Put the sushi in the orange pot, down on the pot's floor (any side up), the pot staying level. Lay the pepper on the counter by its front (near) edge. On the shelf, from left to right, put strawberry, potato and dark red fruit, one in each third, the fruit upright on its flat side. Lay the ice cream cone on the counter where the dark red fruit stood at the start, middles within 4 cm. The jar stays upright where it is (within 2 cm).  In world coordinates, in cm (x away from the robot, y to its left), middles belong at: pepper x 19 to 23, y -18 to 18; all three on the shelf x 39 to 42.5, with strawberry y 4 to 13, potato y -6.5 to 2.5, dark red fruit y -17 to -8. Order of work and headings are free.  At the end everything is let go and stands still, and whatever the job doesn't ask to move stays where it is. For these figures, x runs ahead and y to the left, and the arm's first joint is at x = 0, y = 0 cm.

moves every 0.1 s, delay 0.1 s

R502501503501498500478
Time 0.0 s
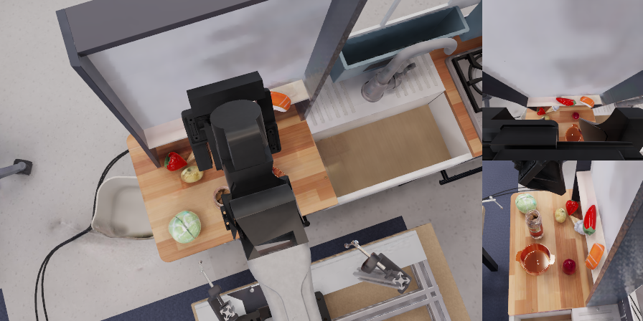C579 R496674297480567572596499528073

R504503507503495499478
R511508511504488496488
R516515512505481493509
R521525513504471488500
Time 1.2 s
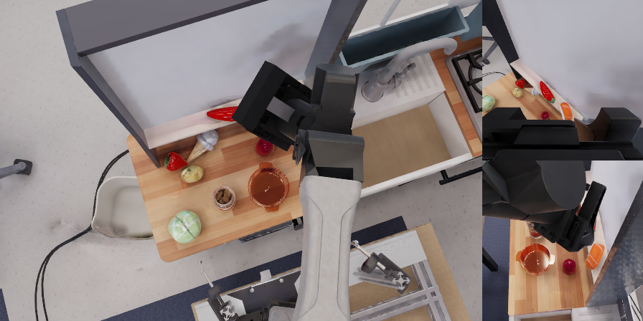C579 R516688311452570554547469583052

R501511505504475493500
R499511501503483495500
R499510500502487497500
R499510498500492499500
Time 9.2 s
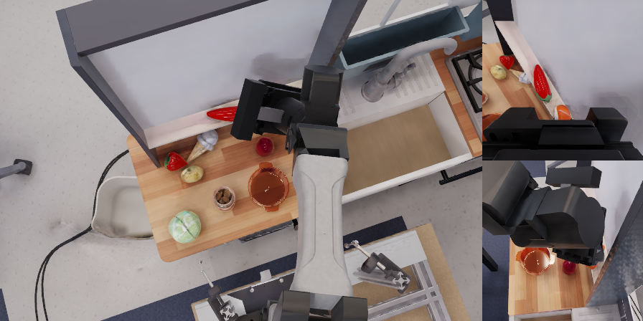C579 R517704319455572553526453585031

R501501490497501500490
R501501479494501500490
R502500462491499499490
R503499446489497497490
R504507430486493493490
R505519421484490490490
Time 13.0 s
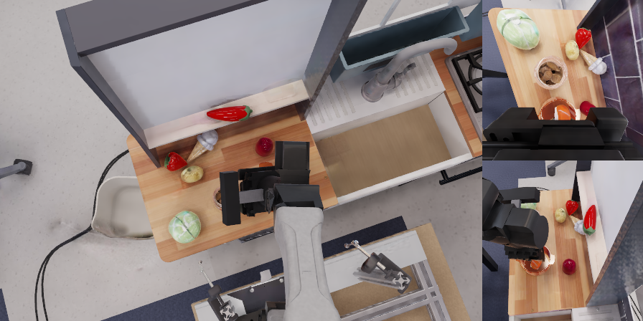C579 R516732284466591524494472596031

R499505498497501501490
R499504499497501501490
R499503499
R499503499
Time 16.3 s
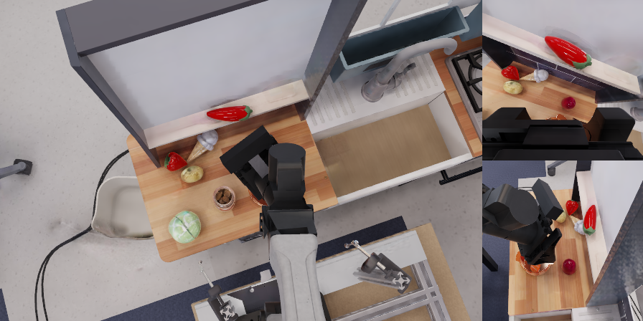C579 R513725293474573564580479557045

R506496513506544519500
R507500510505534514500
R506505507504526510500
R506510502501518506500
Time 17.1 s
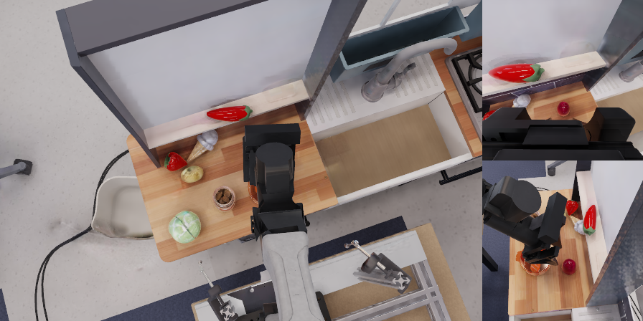C579 R513725298497566575600501504045

R503505498
R503505498
R503505498
R503504498
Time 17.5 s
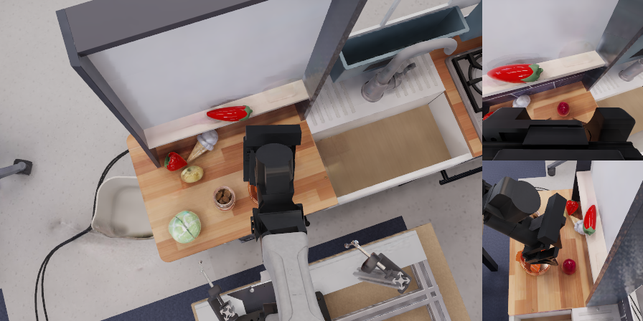C579 R514726298497566575600501503045

R502502499
hold
hold
hold
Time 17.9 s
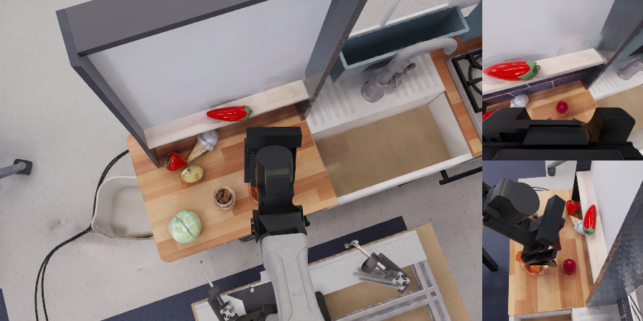C579 R514727298498565576600500502045

hold
R501501505501499500517
R502501512503498500517
R503505519503497500509
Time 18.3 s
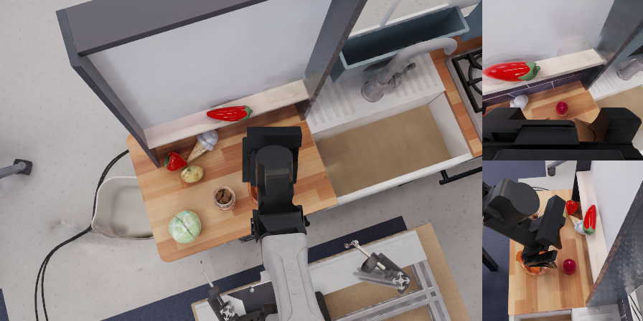C579 R514727298499565576600500502058

R502507524504495500500
R502508526504495500500
R501506527505495500500
R500502526505496500500
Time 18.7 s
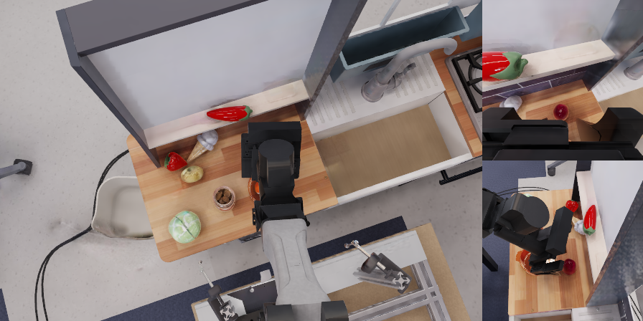C579 R515733301498567575600501503062

R499499525505497499500
R498499518504497499500
R497502510502497499500
R498500507501497499500
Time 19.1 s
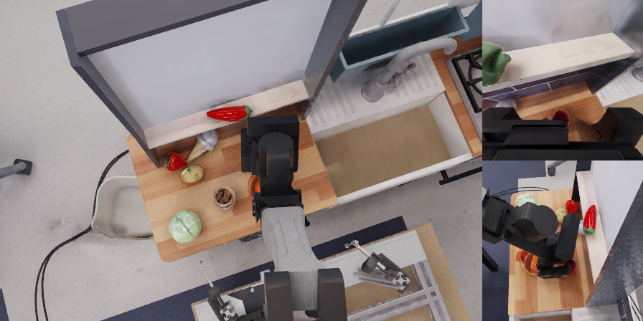C579 R515738305496567574600501504062

R499498506
R499496505
R499495506
R499495506
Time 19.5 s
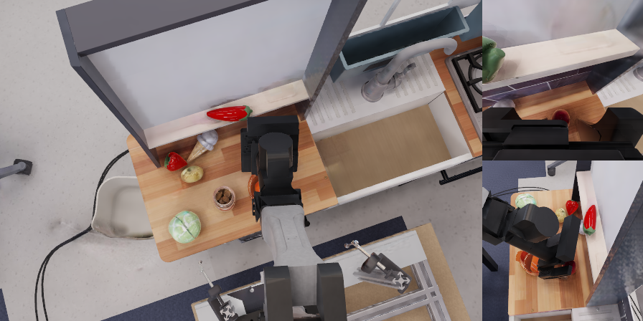C579 R515739305496567574600500505062

R499495506
R499496505
R500497503
hold
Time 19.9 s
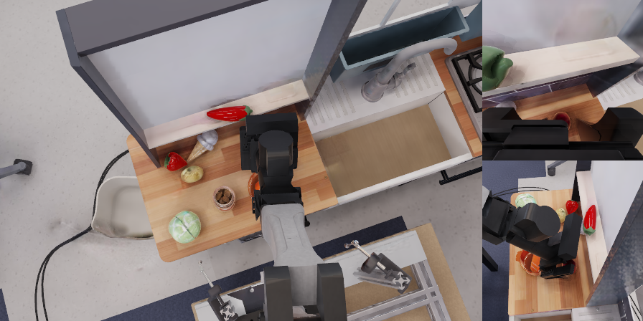C579 R514737306495566575600500507062

hold
hold
R500500500500501500460
R500500500500501500460
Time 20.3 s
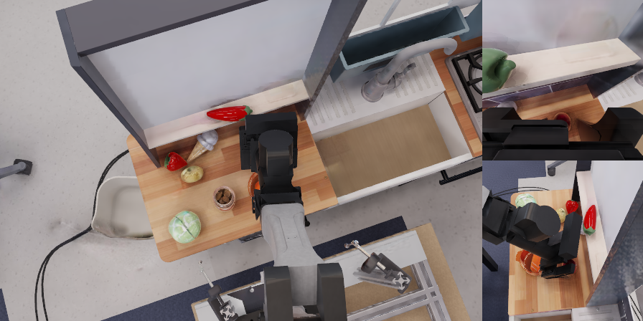C579 R514737307495566575600500507055

R501501499500501500460
R501501499500501500467
R501501499500501500468
R501501499500501500469
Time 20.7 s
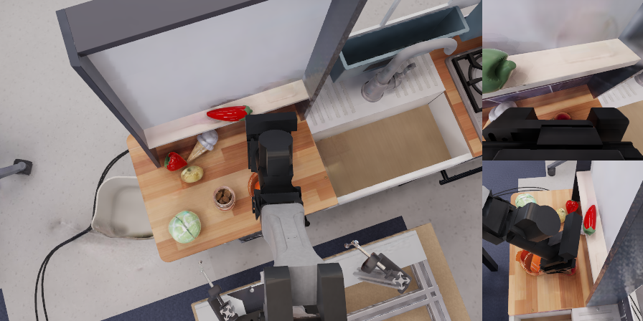C579 R514737307495566575600500507032

R501501499500501500469
R497500494497499500490
R493498488495497500490
R486487483494492501490
R479475478494488501490
R484456478496486502490
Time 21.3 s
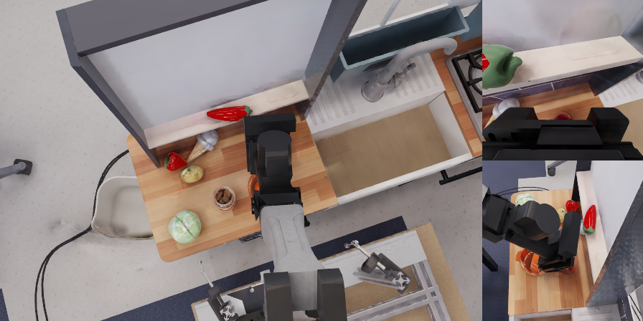C579 R514737305494568573600500508032

R491444478497485502490
R510436480498486502490
R525436479498488502490
R527442495499488501490
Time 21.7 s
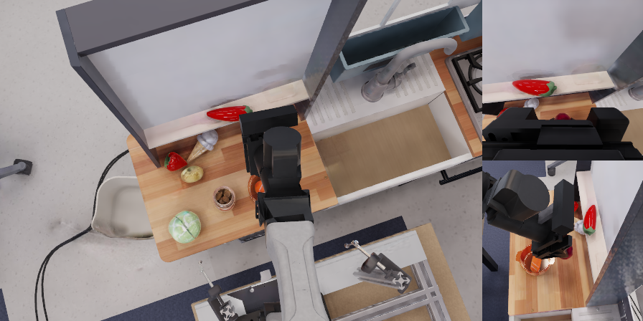C579 R513715303483564575598502520032

R518449511501485500490
R498465527502483500490
R484480536503483500490
R481496527501487500490
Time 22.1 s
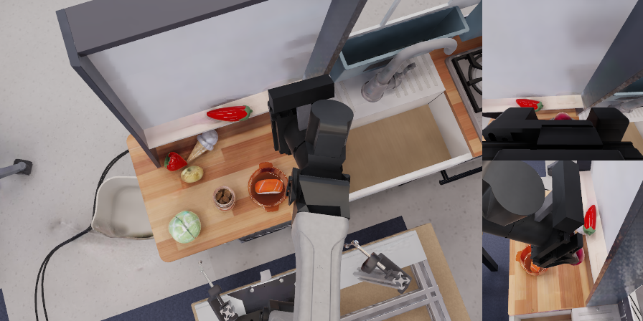C579 R521697310479559578596499527032

R482501518500490500490
R488499510501493500490
R494495508502496500490
R497494506502497500490
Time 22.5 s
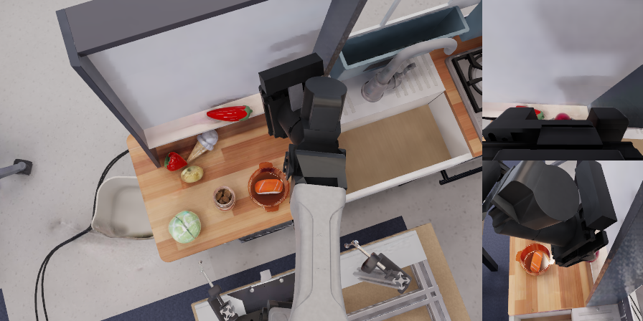C579 R517698317471560574593500536032

R497495504502497500490
R497495503502497500490
R497495502
R497495502
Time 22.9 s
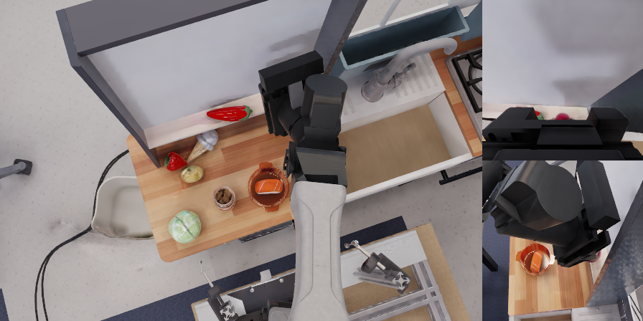C579 R517698318471560574593500536032

R497495502
R498496502
R498497502
R499498501
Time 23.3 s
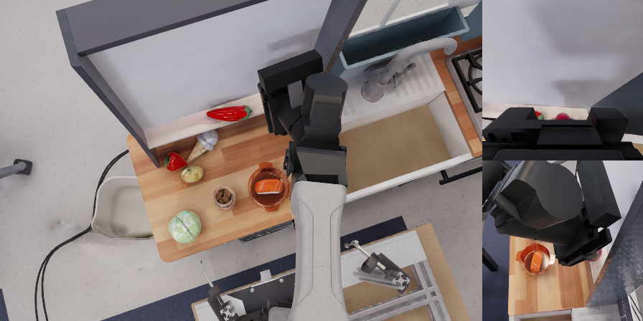C579 R516697318470559575593500538032

hold
hold
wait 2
R498506503
R496513506
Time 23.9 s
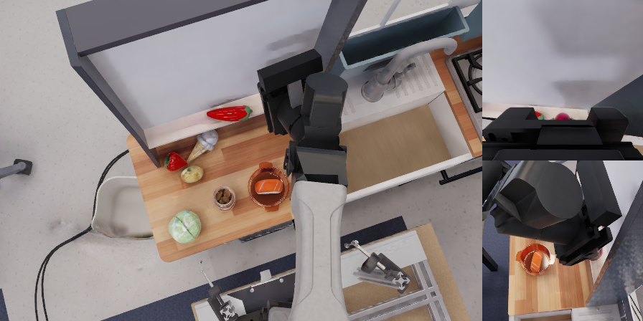C579 R516697318469559575592500538032

R495519508
R495524506
R497522503
R499518500498502500490
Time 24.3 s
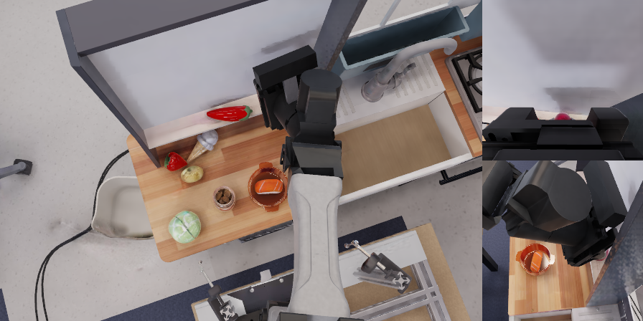C579 R515700322468558575592499540032

R500512499
R501509498
R501509498
R501509498
R501509498
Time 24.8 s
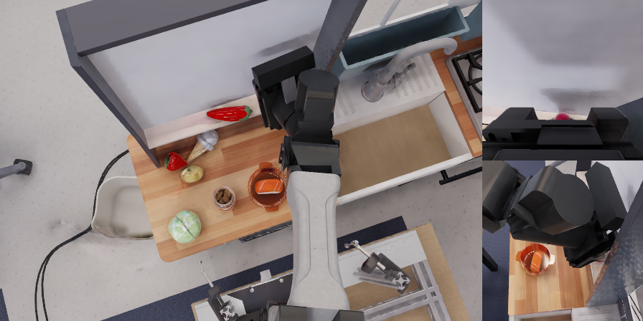C579 R515701322468558575592499540032

R500508498
R500505498
R500504498
R500502498
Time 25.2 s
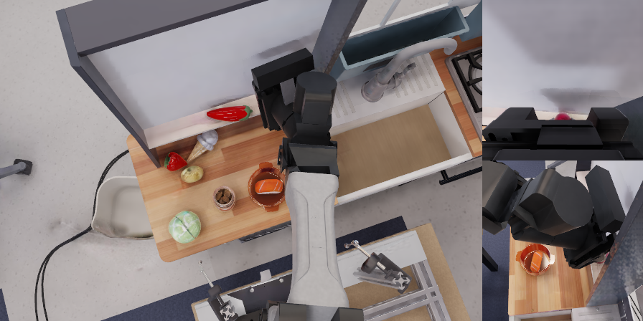C579 R515703322469558575592499539032

R500502498
R500502498
R500502498
R500502498
R500501498
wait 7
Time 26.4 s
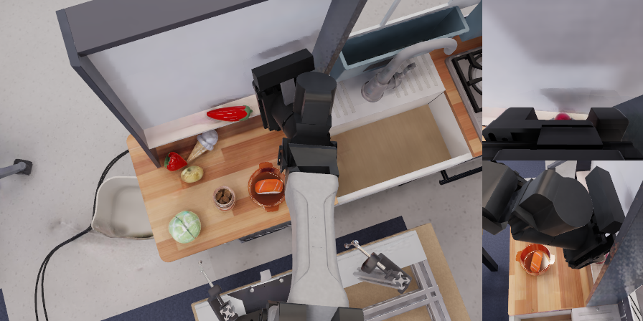C579 R515703322470558575592499538032

hold
hold
hold
hold
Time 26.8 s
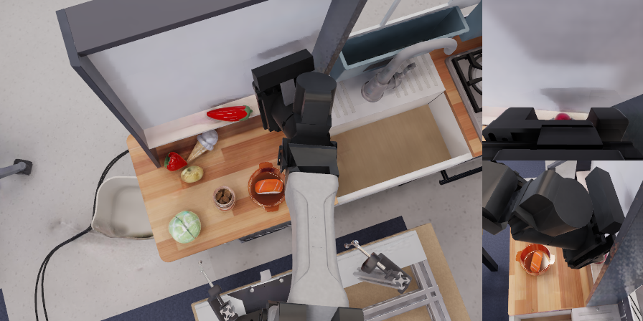C579 R515704321470559575592499538032

R500499500500500500523
R500499499500500500523
R500499499500500500522
hold
R503501490498499500500
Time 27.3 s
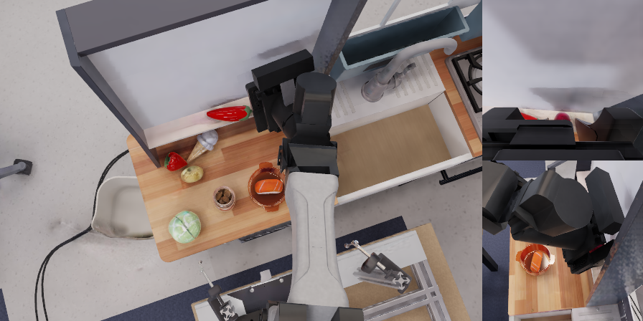C579 R515704321469559575592500538055

R506503480495499500500
R509499465494496499500
R511492455495493497500
R506479457499482490500
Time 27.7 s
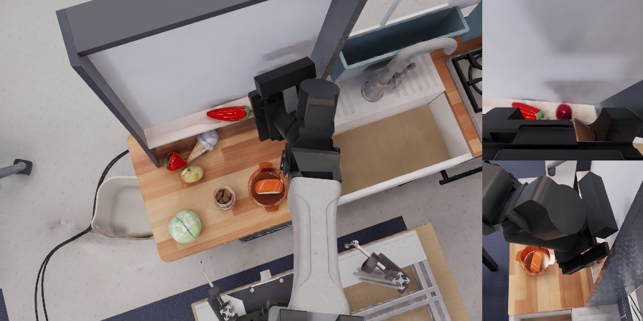C579 R516705315469563571592502539054

R498470463502472484500
R487469474503462478500
R482466484505457474500
R479466492507454471500
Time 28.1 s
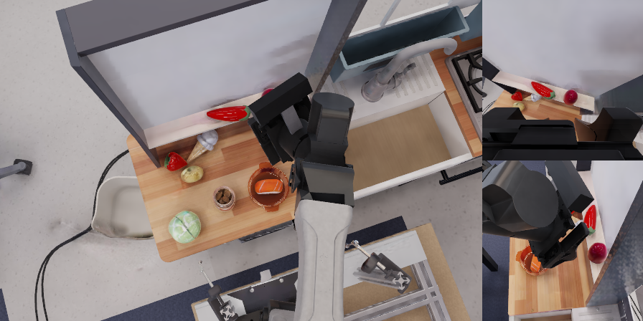C579 R517698305462568563580489560054

R477470496506452469500
R480482500506455470500
R483491503507458470500
R487505502506466475500
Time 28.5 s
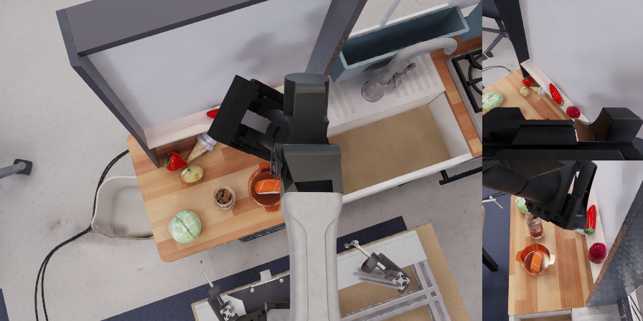C579 R508687306455574550539466586054

R489512503506473479500
R493512507506481484500
R496511509507487488500
R499510508505492492500
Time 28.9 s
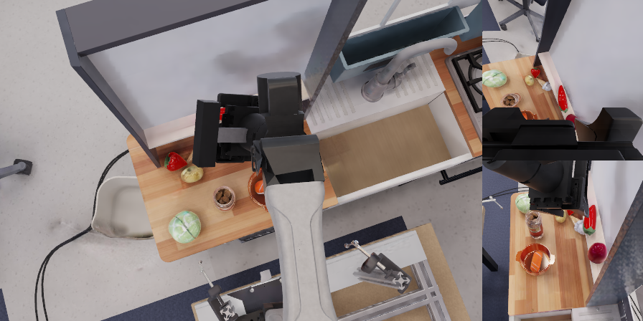C579 R504690305456580541508458590054

R500508508504495495500
R500502509504497496500
R499500509504498497500
R499499509504498498500
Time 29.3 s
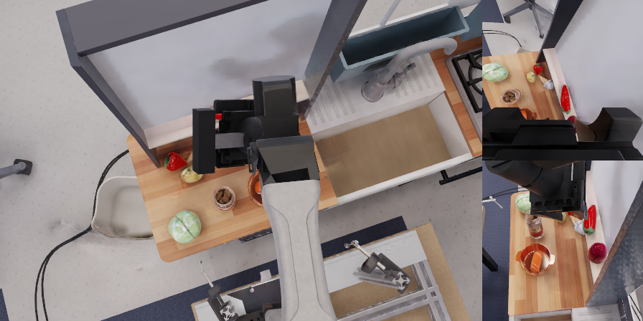C579 R504693305458582540502457590054

R499499508503499498500
R500500508503499498500
R500500508503499499500
R500499507503499499500
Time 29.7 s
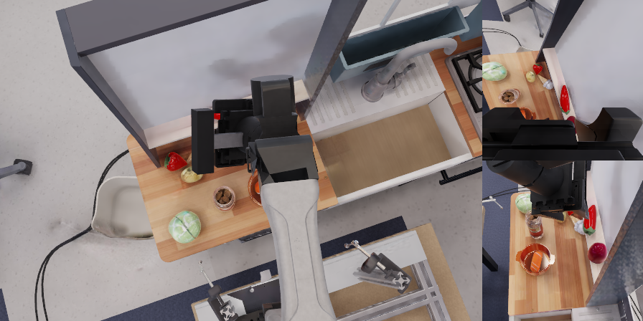C579 R504693306458582540501456590054

R500499505
R500499502
hold
hold
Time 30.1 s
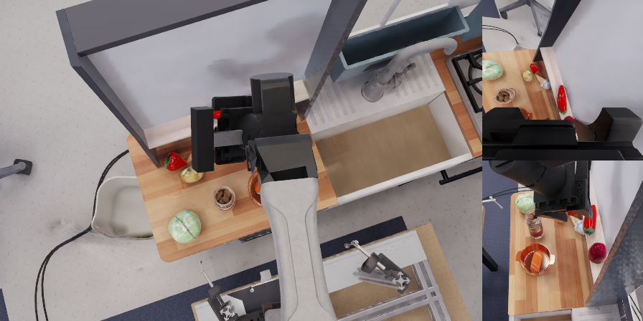C579 R504692307459581542500454589054

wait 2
R498505505501500500491
R495509511503500500491
R493517516
R492522518
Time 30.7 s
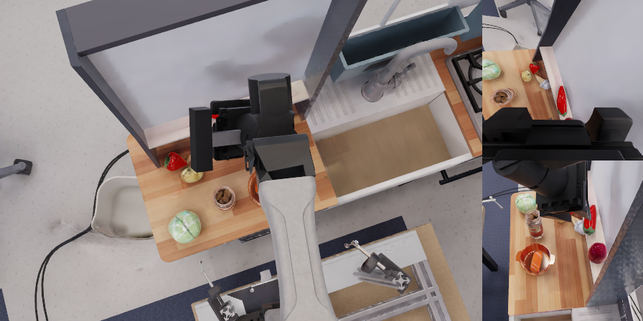C579 R503695308459581542499453588044

R494522517501501501500
R495519514
R497512510500502501500
R498508506
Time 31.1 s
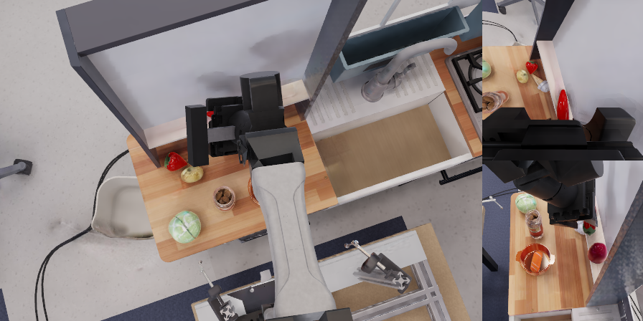C579 R501702312459581541497454589046

R498503504
R499501502
hold
hold
